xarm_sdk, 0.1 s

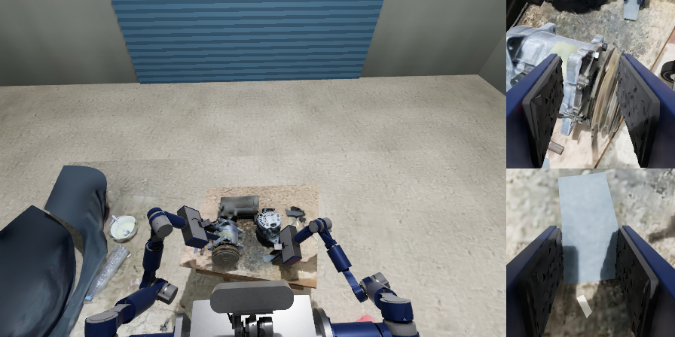R 430 -119 17, 0 50 -86, 100 1 0, 29. L 441 142 238, 20 -54 -82, -94 -34 0, 30. Camera -119 6 1230, 68 -3 -73, -5 -100 0
right.set_servo_cartesian([429.5, -119.3, 16.8, 179.7, -30.2, 90.7])
right.set_gripper_position(283)
left.set_servo_cartesian([440.5, 141.7, 238.3, 179.8, -35.4, -69.8])
left.set_gripper_position(297)

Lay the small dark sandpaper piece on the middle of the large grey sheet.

right.set_servo_cartesian([429.0, -127.7, 19.6, 179.7, -30.2, 90.7])
right.set_gripper_position(0)
left.set_servo_cartesian([440.5, 141.7, 238.4, 179.8, -35.4, -69.8])
left.set_gripper_position(300)
